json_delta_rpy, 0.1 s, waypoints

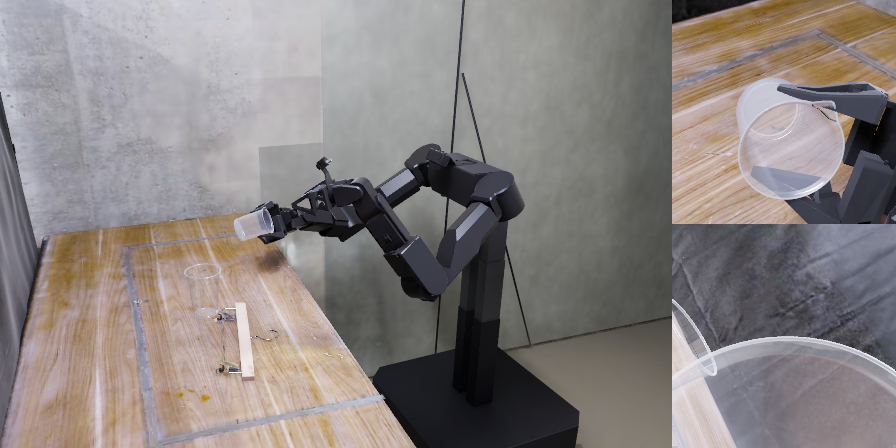R 808 0 172, 74 62 25, 12 -50 86, 70. L 698 82 256, 73 -63 -26, -65 -76 0, 99. Base. Camera 1257 1648 790, -36 -87 -34, -92 39 0

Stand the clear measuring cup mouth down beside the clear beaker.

{"right": {"position": {"x": -4.8, "y": 4.2, "z": 4.0}, "rotation": {"roll": -24.2, "pitch": -23.0, "yaw": -3.4}, "grip": 0.29}, "left": {"position": {"x": -0.1, "y": -0.8, "z": 0.9}, "rotation": {"roll": -0.1, "pitch": 0.1, "yaw": -0.1}}, "base": {"forward": -0.9, "left": 0.1, "turn_left": 0.0}}
